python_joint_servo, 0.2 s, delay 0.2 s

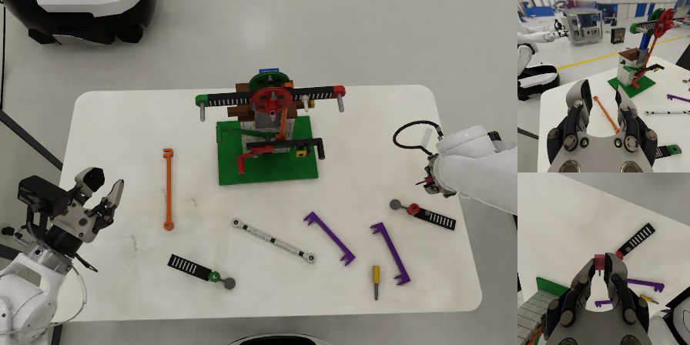R joints 33 -58 -70 -95 139 33 -26, 482 -353 117, 28 -21 -94, -94 -28 -22, 15. L joints 112 -50 -109 -115 43 -27 -12, 459 306 261, 86 -51 -4, -51 -86 0, 41. Camera 186 53 897, 39 -2 -92, -6 -100 0
right.servo_j([0.578, -1.011, -1.226, -1.654, 2.432, 0.570, -0.445])
right.gripper.move(0.015)
left.servo_j([1.963, -0.875, -1.904, -2.005, 0.744, -0.465, -0.206])
left.gripper.move(0.041)

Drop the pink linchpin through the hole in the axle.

right.servo_j([0.710, -1.111, -1.120, -1.934, 2.461, 0.449, -0.765])
right.gripper.move(0.000)
left.gripper.move(0.040)
